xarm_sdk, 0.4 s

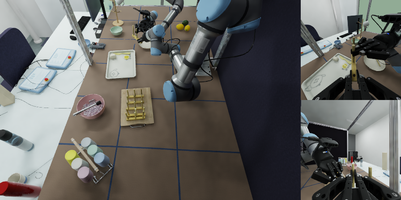R 524 -67 299, 43 90 0, 90 -43 1, 8. L 493 -23 248, 49 -59 -64, -78 -63 0, 18. Camera 357 1109 1015, 3 -57 -82, -100 -4 -1
right.set_servo_cartesian([524.0, -67.5, 298.9, 57.5, -89.6, -173.2])
right.set_gripper_position(82)
left.set_servo_cartesian([493.1, -23.1, 247.7, -180.0, -50.1, -50.8])
left.set_gripper_position(172)

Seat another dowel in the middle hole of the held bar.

right.set_servo_cartesian([524.1, -67.4, 298.6, 198.1, -89.8, 46.2])
right.set_gripper_position(227)
left.set_gripper_position(2)
